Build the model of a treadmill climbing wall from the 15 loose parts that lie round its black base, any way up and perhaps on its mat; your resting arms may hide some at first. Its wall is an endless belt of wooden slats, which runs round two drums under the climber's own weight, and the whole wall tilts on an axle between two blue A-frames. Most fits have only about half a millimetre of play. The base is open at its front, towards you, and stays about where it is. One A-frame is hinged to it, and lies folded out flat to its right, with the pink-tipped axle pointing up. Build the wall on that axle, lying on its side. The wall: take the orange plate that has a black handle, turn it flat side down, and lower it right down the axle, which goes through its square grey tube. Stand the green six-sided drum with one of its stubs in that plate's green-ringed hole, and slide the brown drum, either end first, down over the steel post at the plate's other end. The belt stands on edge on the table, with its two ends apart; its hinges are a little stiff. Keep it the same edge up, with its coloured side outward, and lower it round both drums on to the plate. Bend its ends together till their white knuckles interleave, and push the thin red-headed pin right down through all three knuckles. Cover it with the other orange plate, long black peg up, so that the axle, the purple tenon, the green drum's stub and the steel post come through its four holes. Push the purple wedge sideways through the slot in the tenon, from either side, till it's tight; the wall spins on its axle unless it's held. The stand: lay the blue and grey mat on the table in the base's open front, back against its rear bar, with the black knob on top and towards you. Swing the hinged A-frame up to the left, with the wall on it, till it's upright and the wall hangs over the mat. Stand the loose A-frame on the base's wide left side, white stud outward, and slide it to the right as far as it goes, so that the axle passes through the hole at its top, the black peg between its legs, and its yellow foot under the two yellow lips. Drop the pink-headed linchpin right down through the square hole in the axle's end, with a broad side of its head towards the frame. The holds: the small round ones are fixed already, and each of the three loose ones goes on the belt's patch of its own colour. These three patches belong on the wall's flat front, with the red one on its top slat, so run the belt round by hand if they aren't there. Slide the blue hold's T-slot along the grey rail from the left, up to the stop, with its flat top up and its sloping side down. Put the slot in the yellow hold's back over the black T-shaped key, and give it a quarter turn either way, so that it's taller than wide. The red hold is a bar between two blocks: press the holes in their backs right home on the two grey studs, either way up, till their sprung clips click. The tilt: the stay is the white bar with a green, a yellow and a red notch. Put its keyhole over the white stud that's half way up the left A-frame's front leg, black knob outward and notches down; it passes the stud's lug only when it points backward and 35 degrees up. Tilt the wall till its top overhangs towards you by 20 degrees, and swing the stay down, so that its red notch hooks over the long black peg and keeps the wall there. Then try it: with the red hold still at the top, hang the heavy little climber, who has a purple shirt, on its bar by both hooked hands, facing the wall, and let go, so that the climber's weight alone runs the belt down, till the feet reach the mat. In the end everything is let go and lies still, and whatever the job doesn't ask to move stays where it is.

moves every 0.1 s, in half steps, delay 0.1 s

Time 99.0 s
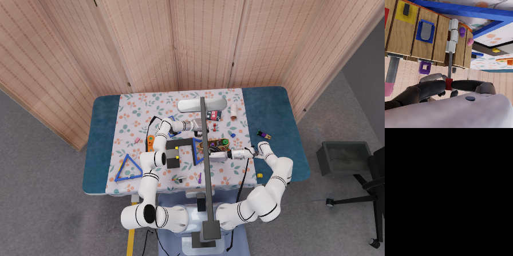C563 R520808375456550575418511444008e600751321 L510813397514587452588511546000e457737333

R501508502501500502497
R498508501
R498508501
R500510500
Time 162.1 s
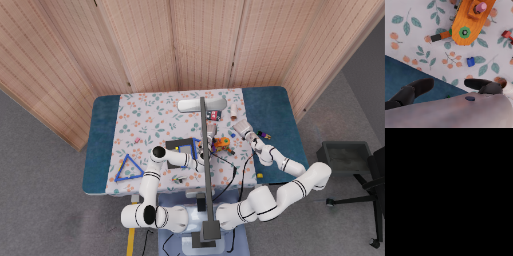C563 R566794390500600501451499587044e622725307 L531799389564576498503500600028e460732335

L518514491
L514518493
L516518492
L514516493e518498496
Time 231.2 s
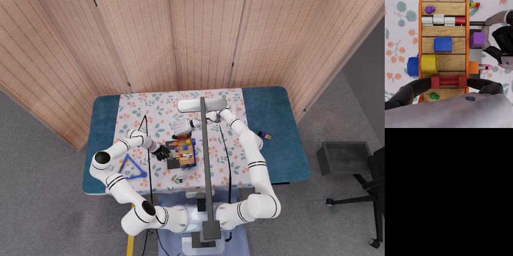C563 R483787384501598481401498488050e561717344 L469803358591525467495586550007e409710320

R501512502
R501512502
R500500500500500500490
hold
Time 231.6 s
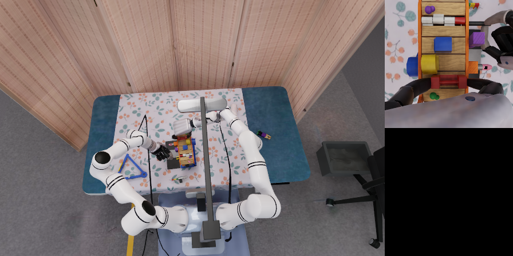C563 R483787384500598481401498487050e561718344 L469803358591525467495586550007e409710320

hold
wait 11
R500502500500500500514
R500502500500500500508
R500502500500500500507
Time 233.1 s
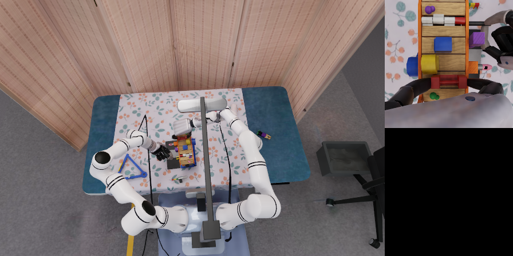C563 R483787384500598481401498487050e561718344 L469803358591525467495586550007e409710320

hold
hold
hold
R500500500500500500516
R503500501500500500516
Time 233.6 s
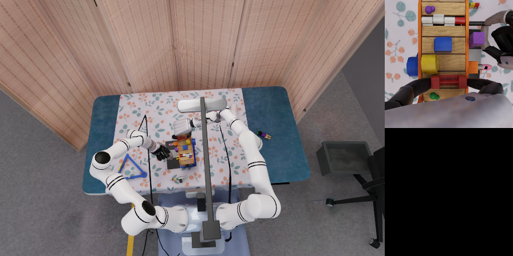C563 R483787384500598481401498487053e561718344 L469803358591525467495586550007e409710320

R501484504500500500509
R500470506
R500450511
R500440511
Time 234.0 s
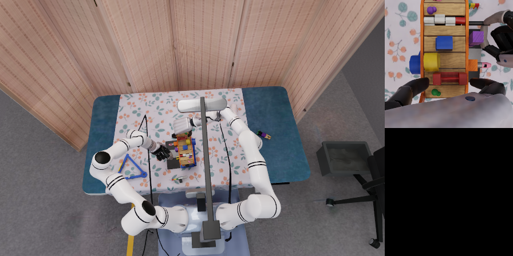C563 R483784385501598481401498488061e560716344 L469803358591525467495586550007e409710320

R499460509
R499486503
hold
hold
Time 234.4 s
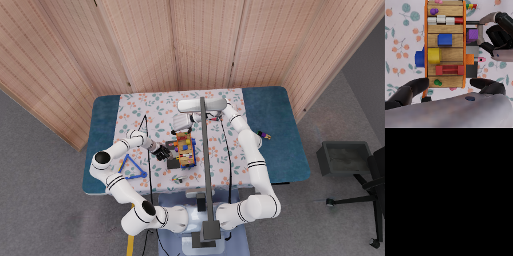C563 R483778386500598481401498488061e559713344 L469803358591525467495586550007e409710320

hold
hold
R509468501
R518440502
R518436504
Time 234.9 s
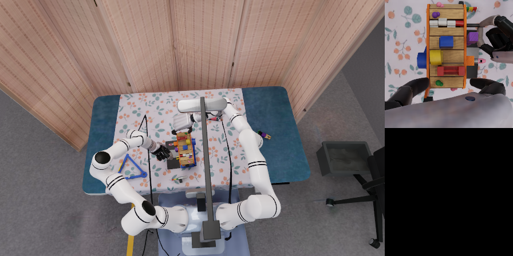C563 R484774386501598480401498488061e560711344 L469803358591525467495586550007e409710320

R518438502 L501504502502500499498
R520432501 L501508502506500500498
R518436504 L501510502509500501498
R510466503 L499510504511498500498
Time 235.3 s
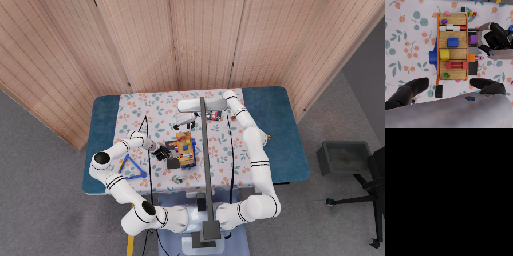C563 R488761387500598481401498488061e562705343 L469804358591526468494585552007e409709320

R502492499 L499514504513500502498
R499500498 L500516506515500501498
L500518506518500502498
L499518509520500501498
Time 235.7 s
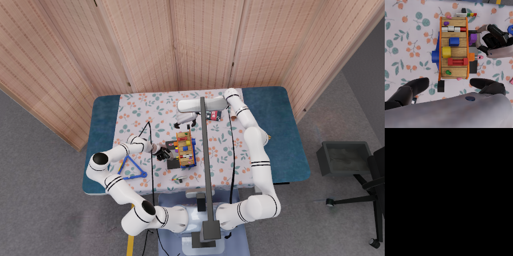C563 R489759387500598481401498487061e563703343 L469806359591530471493580560007e408708318

L500518511520502501498
L500520511520502503498
L500520513522502503498
L498518513525506504498
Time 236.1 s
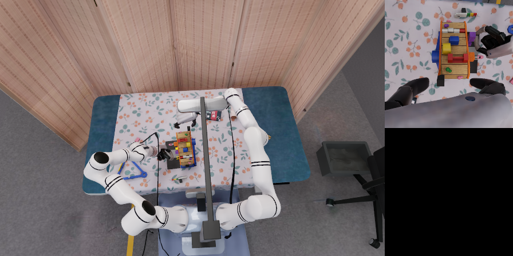C563 R489759387500598481401498487061e563703343 L468811360591535477490571570007e407707318

L499520515527508503498
L500520517527506503498
L500518517525502504498
L500518519524500502498
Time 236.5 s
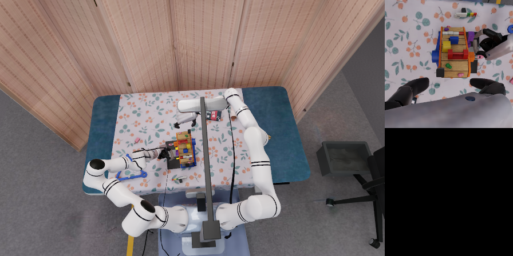C563 R489759387500598481401498488061e563703343 L468814363589541482491557581007e402717313

L499518520524500502498
L499516520524500502498
L499514522524500502498
L499512522522500501498
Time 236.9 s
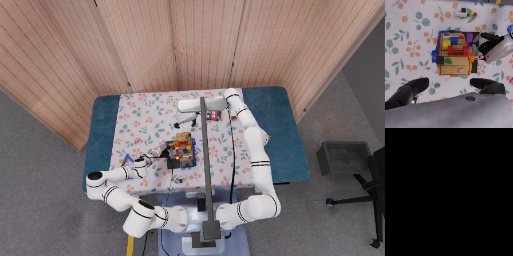C563 R489759387500598481401498488061e563703343 L467817368588546489490542590007e398732305

L499510522522500501498
L499510522522500501498
L499508522522500501498
L499506522522500501498
